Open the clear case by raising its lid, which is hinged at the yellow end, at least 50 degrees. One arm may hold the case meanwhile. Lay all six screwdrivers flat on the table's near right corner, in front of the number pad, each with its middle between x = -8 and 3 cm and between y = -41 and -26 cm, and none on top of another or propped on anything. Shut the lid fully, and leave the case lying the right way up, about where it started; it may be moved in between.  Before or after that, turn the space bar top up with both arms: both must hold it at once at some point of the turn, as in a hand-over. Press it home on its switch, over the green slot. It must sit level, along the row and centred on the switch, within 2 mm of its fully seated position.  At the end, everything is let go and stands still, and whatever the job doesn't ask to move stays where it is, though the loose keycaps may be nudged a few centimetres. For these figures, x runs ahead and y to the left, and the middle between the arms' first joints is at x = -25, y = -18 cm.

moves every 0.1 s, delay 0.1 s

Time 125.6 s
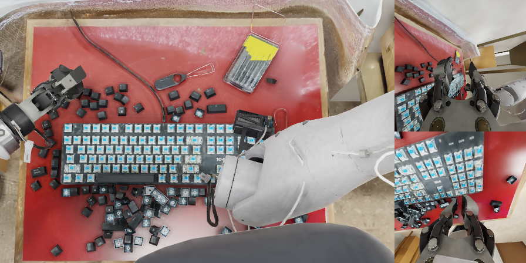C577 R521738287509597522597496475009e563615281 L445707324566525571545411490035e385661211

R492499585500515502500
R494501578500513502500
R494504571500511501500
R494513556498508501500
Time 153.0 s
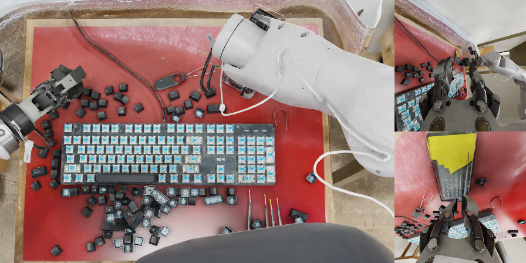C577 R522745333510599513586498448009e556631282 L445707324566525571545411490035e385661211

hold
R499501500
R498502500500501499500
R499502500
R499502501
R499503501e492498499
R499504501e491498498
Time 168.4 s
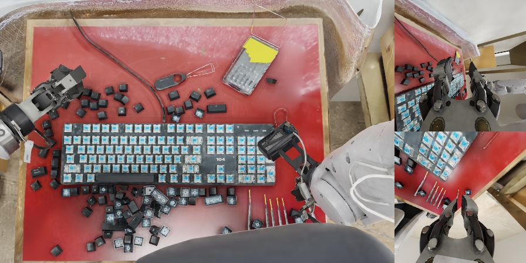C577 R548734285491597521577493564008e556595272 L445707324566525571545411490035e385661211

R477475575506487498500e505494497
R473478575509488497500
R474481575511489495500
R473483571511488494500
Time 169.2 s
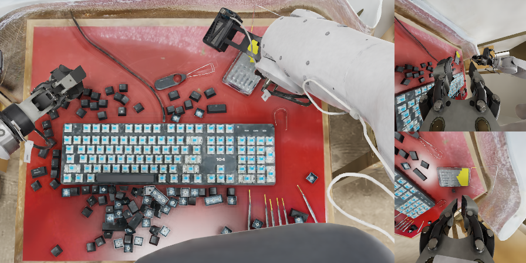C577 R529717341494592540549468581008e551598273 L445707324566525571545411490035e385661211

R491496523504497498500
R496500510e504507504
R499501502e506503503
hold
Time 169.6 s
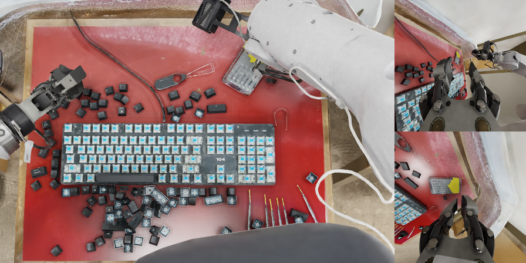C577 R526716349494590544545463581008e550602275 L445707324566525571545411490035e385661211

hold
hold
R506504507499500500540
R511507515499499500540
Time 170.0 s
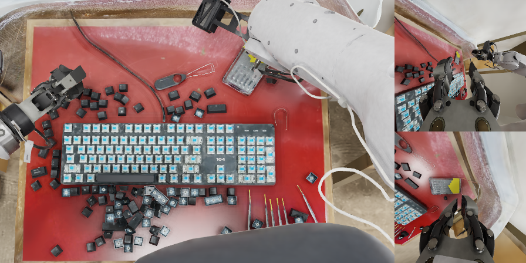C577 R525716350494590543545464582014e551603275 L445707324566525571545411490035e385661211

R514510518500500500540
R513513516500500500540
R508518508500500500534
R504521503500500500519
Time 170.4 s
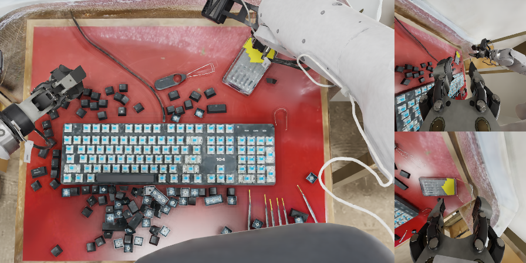C577 R530720356493590543544464582073e553608278 L445707324566525571545411490035e385661211

R497521492499500499505
R493518486
R488516480e502503501
R486516477498499501500e504503502
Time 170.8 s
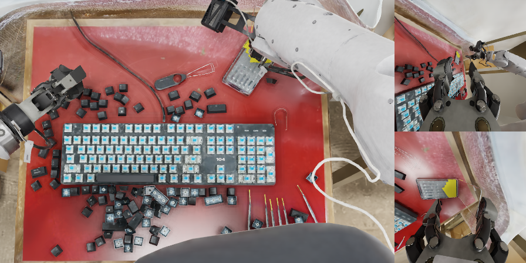C577 R529727354495590544544463582085e552612279 L445707324566525571545411490035e385661211

R485516474494500504500
R486516473492500505500
R485517473488500507500
R485519472484500509500
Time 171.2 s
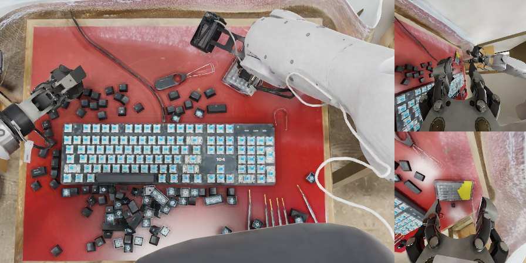C577 R522734342488594533546476586085e554616280 L445707324566525571545411490035e385661211

R488521480481501510500
R491523485479501511500
R496520493484501510500e516539506
R500516497489501507500e513535503
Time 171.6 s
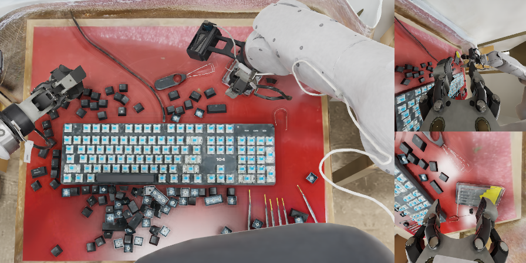C577 R518741335476597509547503588085e557624282 L445707324566525571545411490035e385661211

R501509499494501504500
R501504501
hold
hold
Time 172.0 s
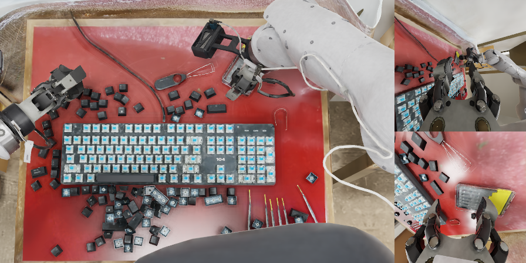C577 R518744335472596502547512587085e560632283 L445707324566525571545411490035e385661211

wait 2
R500501500
R500502500
R500503500
R499503500
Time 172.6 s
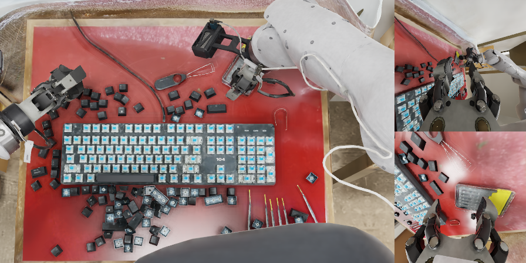C577 R519744335472596502547512587085e560632283 L445707324566525571545411490035e385661211

R499503500
R499503499
R500504498
R500505498
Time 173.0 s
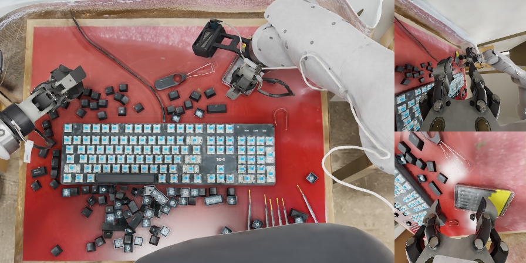C577 R519745336472596502547512587085e560633283 L445707324566525571545411490035e385661211

R500506497
R500500500
R500500500500500500500
hold
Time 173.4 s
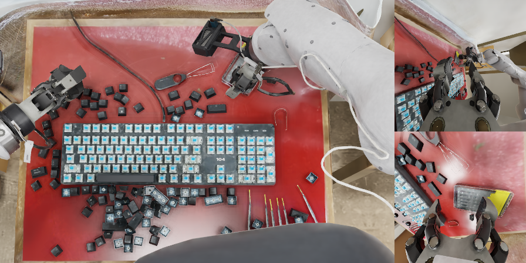C577 R518745336471596502547512587085e560634283 L445707324566525571545411490035e385661211

hold
hold
hold
R500490499
R499479499501500499500
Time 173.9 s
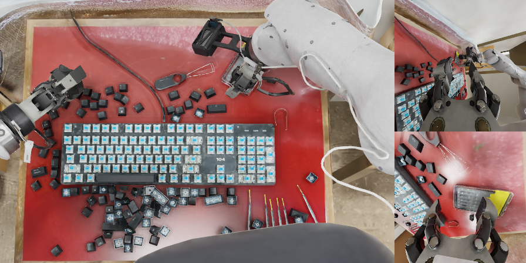C577 R518745336471596502547512587085e560632283 L445707324566525571545411490035e385661211

R494467503510500494500
R488462503518500490500
R485467498516498490500
R488475497512498492500e491472493
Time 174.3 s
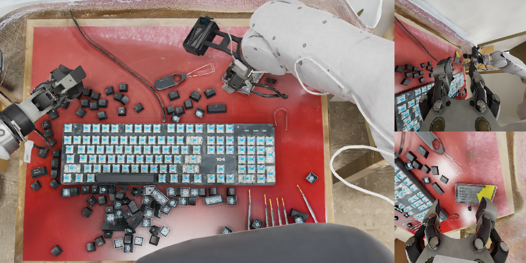C577 R516733336481596518549494587085e558618282 L445707324566525571545411490035e385661211

R493487499506499496500e499488497
R495495498
hold
hold
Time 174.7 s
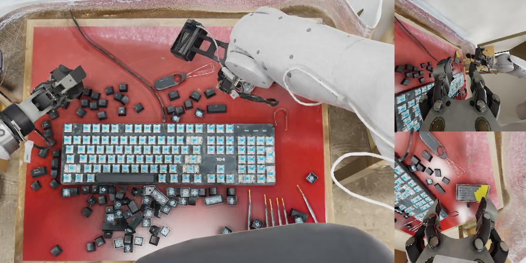C577 R514729336485596525547484587085e556612280 L445707324566525571545411490035e385661211

hold
hold
hold
hold
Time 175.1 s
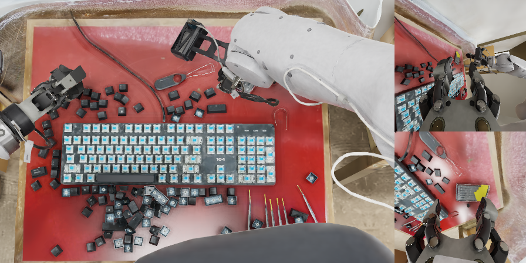C577 R514729336485596525547484587085e557612280 L445707324566525571545411490035e385661211

hold
hold
hold
hold
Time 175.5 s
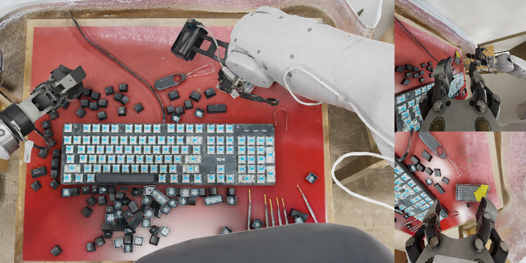C577 R514729336485596525547484587085e557612280 L445707324566525571545411490035e385661211

hold
hold
hold
hold
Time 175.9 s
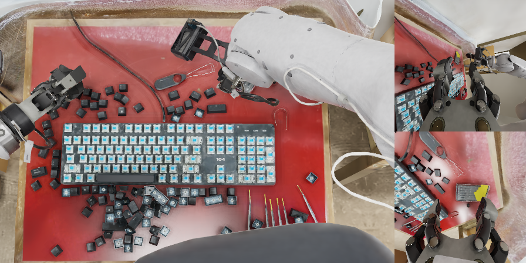C577 R514729336485596525547484587085e557612280 L445707324566525571545411490035e385661211

done
